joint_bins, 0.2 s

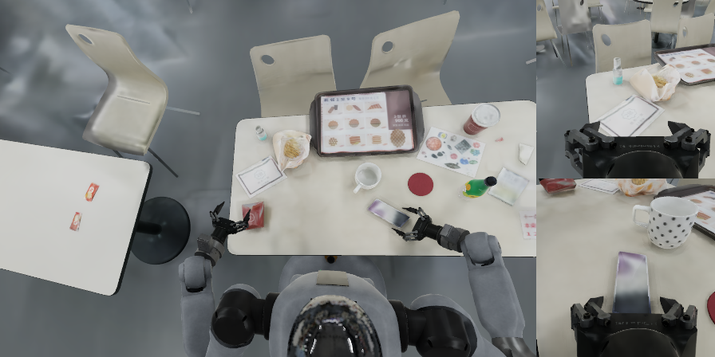R joints -104 46 42 107 9 -5 -55, 286 -246 17, 37 67 -64, 88 -48 0, 84. L joints 128 -72 -74 -136 -29 31 31, 306 335 172, 80 -23 -56, -26 -96 2, 102. Camera 145 8 1314, 22 18 -96, 4 -98 -18

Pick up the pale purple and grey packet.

130 129 125 126 127 129 129 211 128 128 128 128 128 128 128 255
